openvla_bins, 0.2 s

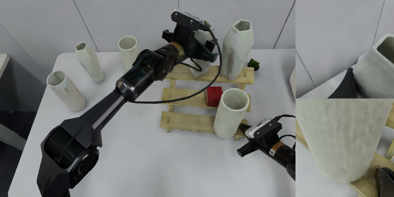R 327 101 817, -38 -37 85, 84 -53 14, 0. L 156 -175 687, 64 -45 63, 76 50 -42, 70. Camera 862, -14 -50 -86

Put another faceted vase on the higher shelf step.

128 128 128 128 127 128 0 128 128 128 128 129 127 250
